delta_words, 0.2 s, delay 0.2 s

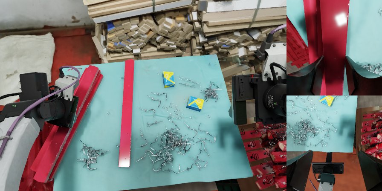R 250 456 155, -5 88 48, 99 0 11, 87. L -262 678 202, 13 91 39, 95 0 -31, 39. Camera 764, -1 92 38, 100 1 0

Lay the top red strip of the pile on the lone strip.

L right 127 up 30 away 40 tipaway 3 ccw 11 tipright 2 close 12
